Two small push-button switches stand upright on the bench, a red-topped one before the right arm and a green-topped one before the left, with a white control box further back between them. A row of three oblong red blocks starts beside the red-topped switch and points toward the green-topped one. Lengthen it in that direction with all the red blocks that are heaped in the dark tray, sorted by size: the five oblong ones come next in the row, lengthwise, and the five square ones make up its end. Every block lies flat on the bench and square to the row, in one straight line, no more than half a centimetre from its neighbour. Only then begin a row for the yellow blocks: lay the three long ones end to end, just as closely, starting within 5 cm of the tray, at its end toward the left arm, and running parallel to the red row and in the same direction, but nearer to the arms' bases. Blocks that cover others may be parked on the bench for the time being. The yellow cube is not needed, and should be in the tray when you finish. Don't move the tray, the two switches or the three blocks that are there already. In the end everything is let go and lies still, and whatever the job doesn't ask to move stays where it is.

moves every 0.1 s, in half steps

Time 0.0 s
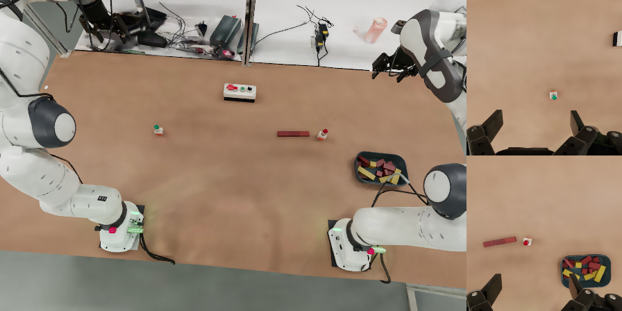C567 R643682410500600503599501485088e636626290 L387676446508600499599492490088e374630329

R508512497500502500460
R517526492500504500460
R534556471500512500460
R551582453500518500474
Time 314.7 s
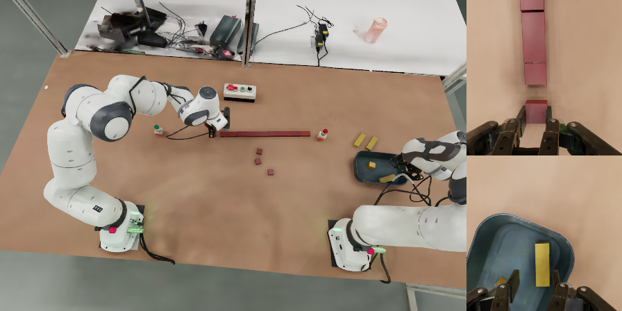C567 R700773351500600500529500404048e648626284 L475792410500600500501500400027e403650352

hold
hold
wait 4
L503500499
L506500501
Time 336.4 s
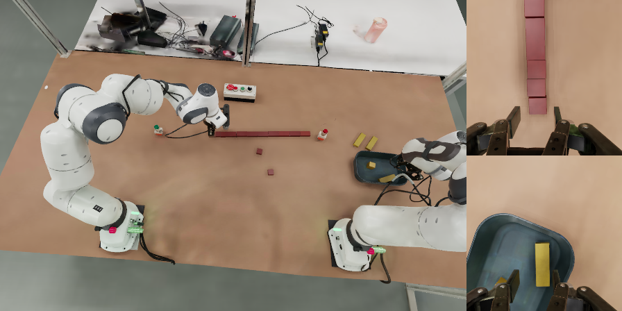C567 R700773351500600500529500404048e648626284 L476784408500600501502501400047e401646348

L596462461498514499500
L628478453498518499500
L654494448497522501500
L673510445497524501500
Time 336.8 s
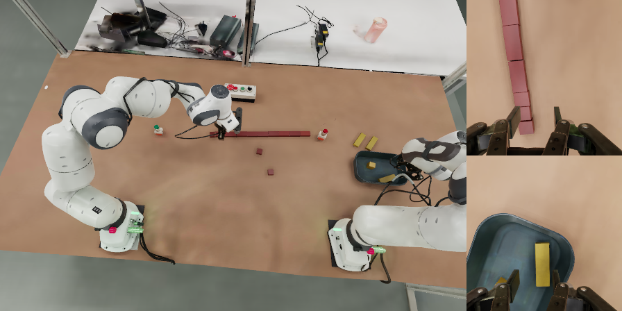C567 R700773351500600500529500404048e648626284 L492777399500600500491500400047e406647345

L680524448497526501500
L682534453500526500500
L673544464502524501500
L665548472502522501500
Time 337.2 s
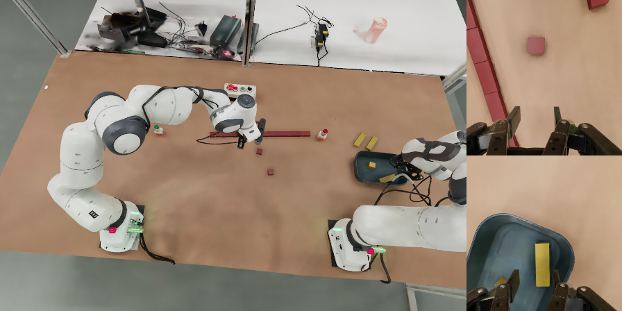C567 R700773351500600500529500404048e648626284 L517777388501600499477499403047e417655346

L639554482501516503500
L617556492502512501500
L589564506504508502500
L571568518
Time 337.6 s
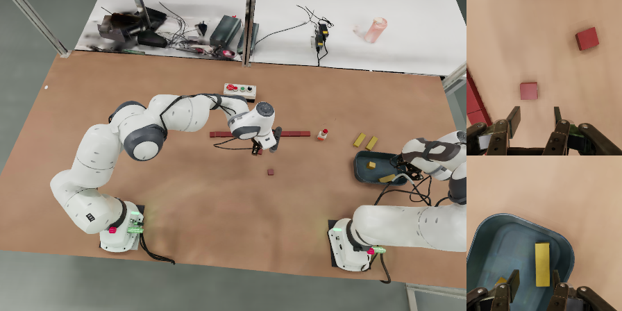C567 R700773351500600500529500404048e648626284 L533782382501600498471498404047e428666346

L546562525
L529554528
L510538526505500502500
L500524524507500503500
